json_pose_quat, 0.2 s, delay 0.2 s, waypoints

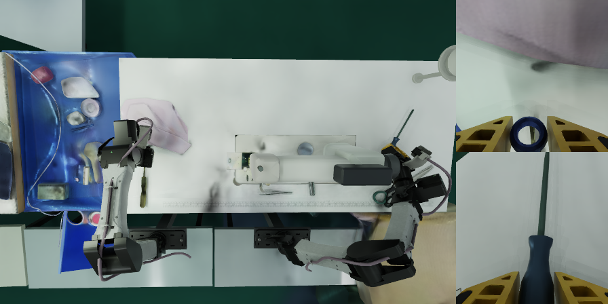R 342 -599 43, 75 -7 -65, -37 -87 -34, 25. L 316 265 39, -13 2 -99, -13 -99 0, 23. Camera 451 4 1010, -13 -3 -99, 0 -100 3
{"right": {"position": [0.342, -0.599, 0.043], "rotation": [0.076, -0.874, 0.248, -0.410], "gripper": 0.025}, "left": {"position": [0.316, 0.265, 0.039], "rotation": [0.005, -0.996, 0.067, 0.065], "gripper": 0.023}}

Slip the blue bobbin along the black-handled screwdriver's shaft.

{"right": {"position": [0.347, -0.621, 0.068], "rotation": [0.071, -0.870, 0.227, -0.433], "gripper": 0.000}, "left": {"position": [0.308, 0.260, 0.037], "rotation": [0.005, -0.996, 0.062, 0.069], "gripper": 0.013}}
